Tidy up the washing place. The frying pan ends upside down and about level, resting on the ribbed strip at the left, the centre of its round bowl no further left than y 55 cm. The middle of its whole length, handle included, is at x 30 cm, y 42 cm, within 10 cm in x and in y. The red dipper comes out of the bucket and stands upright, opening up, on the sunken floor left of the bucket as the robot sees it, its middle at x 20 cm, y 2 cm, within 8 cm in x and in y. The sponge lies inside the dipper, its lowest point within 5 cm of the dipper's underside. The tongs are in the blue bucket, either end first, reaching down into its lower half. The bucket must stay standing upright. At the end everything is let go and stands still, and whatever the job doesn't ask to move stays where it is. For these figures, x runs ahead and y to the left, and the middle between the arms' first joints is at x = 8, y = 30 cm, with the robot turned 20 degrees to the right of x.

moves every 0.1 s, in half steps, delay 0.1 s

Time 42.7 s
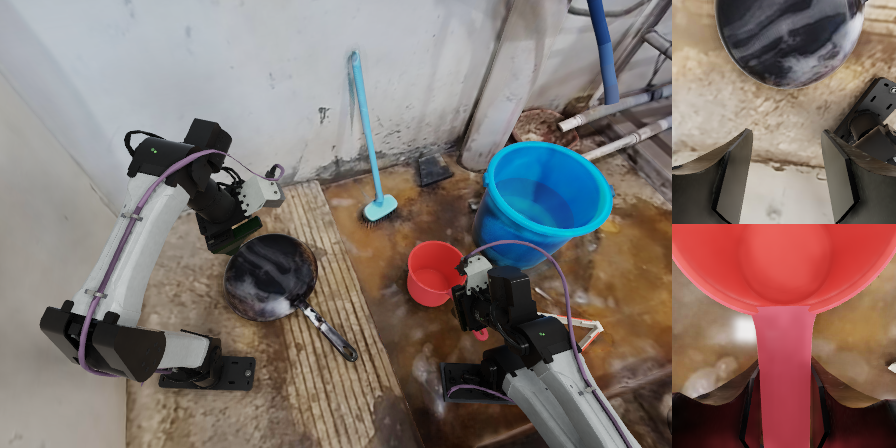C557 R581710331476574563592497538030 L456662347528595516539504408057

R504520518506508499490
R506514513504506498490
R507512509501506496490
R507512507499506496490
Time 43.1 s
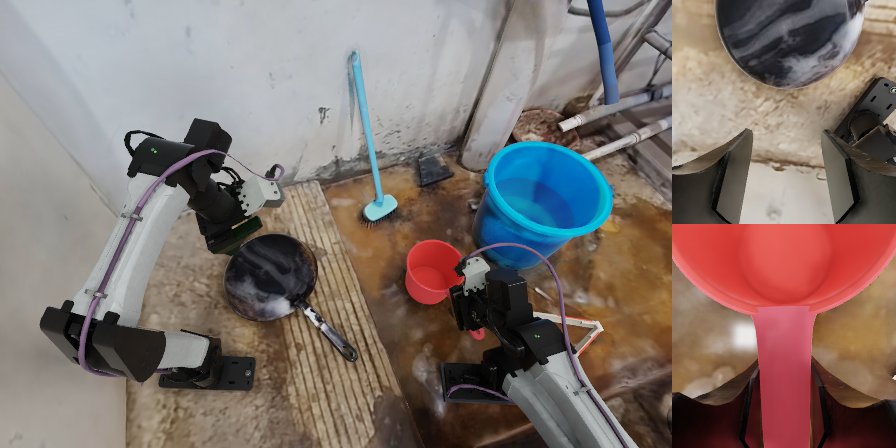C557 R581711333476572565593497538030 L456662347528595516539504408057

R507510507499506496490
R507510507499506496490
R507510507499506496490
R507510507499506496490
R507510507499506496490
R507510505499506496490
R506510503498504496490
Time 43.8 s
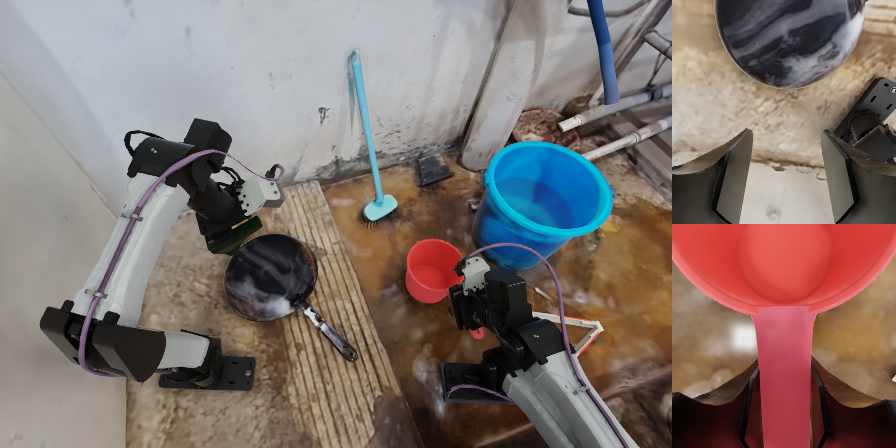C557 R581712334477572566593497537030 L456662347528595516539504408057

R506508501
R506508499
R506506497
R506506497
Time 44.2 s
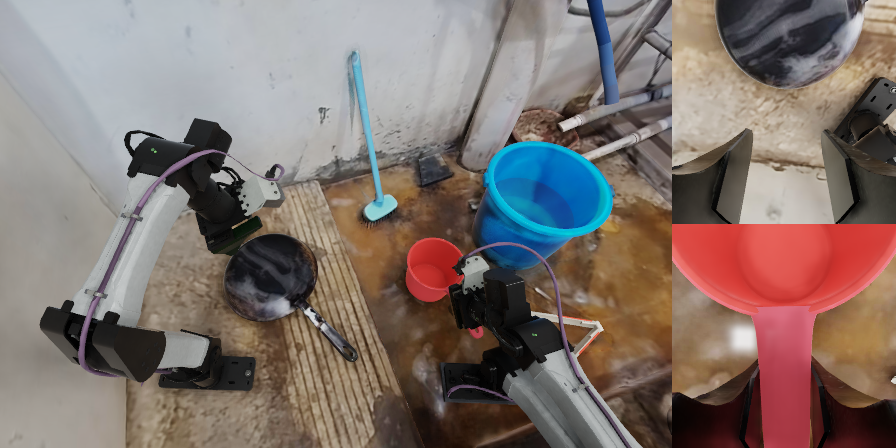C557 R581712334477572566593496536030 L456662347528595516539504408057

R506506497
R506506497
R506506497
R506506497
R506506497
R503506496
R503506496
R503506496
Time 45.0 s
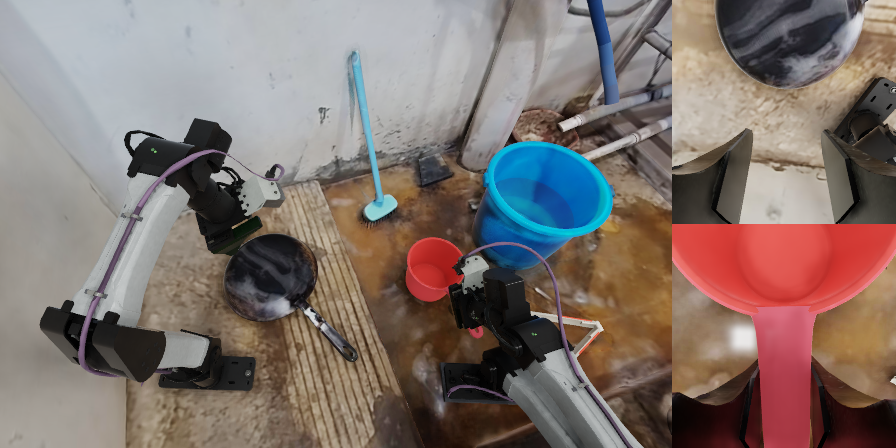C557 R581712334477572566593496536030 L456662347528595516539504408057

R503506496498502498532
R503506496498500498532
R503506496498500498528
R501504496
R499504496
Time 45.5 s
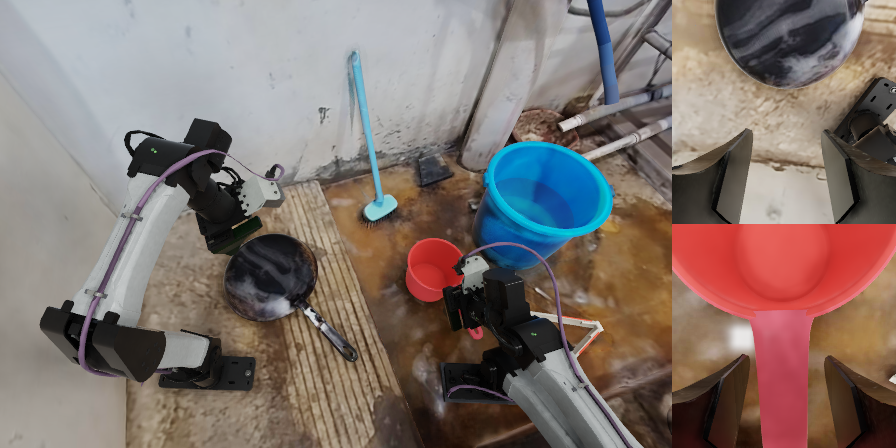C557 R581712334478572566593496536061 L456662347528595516539504408057

R499504496
R501504496
R504496487494500499500
R505490479490500497500
R503458475486504502500
R499424476485508506500
R494410472478518517507
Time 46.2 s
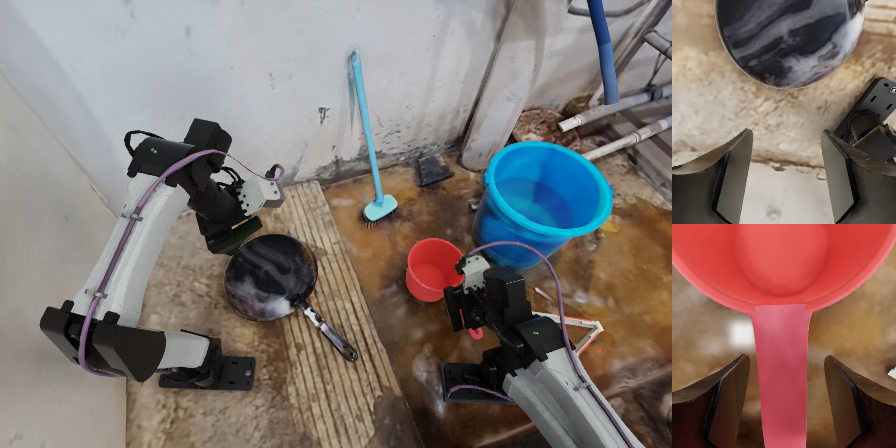C557 R581707334479573565594497534061 L456662347528595516539504408057

R491422463471528526507
R495452448460534531513
R496470438452536536509
R512480440452538534511
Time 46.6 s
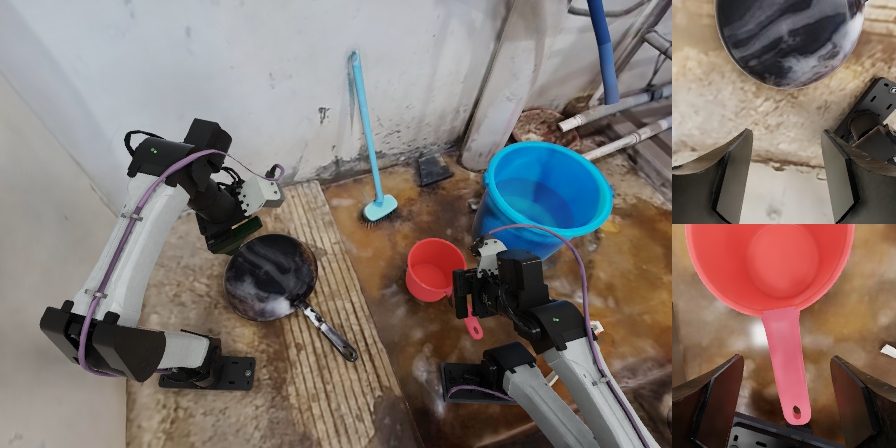C557 R582696332481577561598510517076 L456662347528595516539504408057

R523484443456538532506
R551490455465542525507
R570494463470544520500
R603502471475552511500
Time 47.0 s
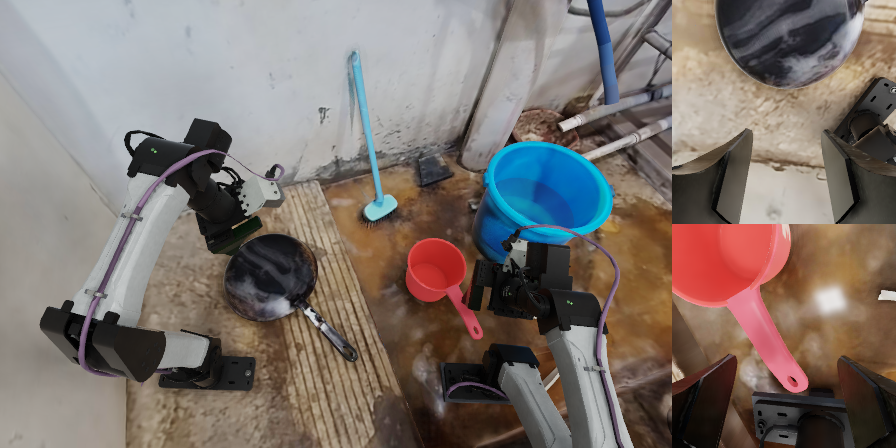C557 R595695329493585552596520480084 L456662347528595516539504408057

R622508478478556505500
R632512479480558503500
R639510486484560500500
R650508493485562494500
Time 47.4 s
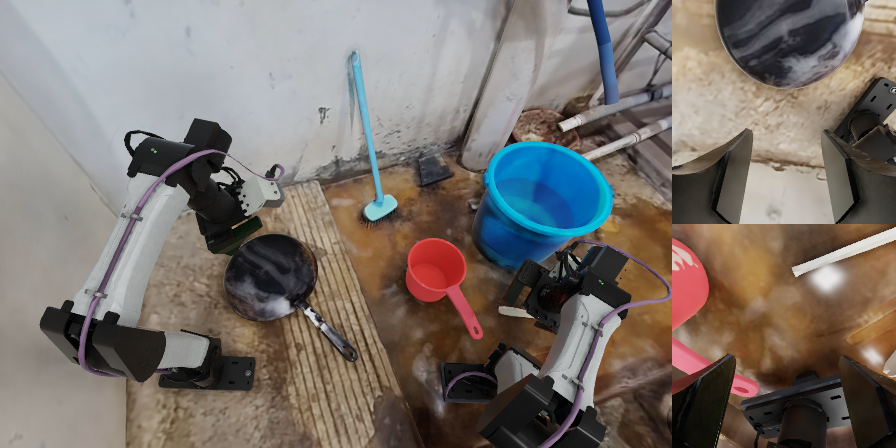C557 R617700324508592538578518440084 L456662347528595516539504408057

R659506496485564490500
R655506494484564488500
R650508493483566490500
R634502493485560490500
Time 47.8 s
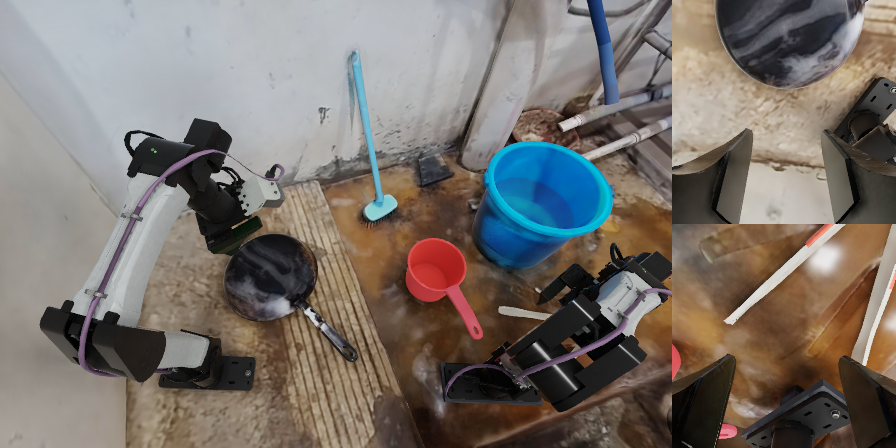C557 R640705323518596522554509416084 L456662347528595516539504408057

R620502493487554494500
R594500492489544495500
R576498492492536497500
R550496496494526499500
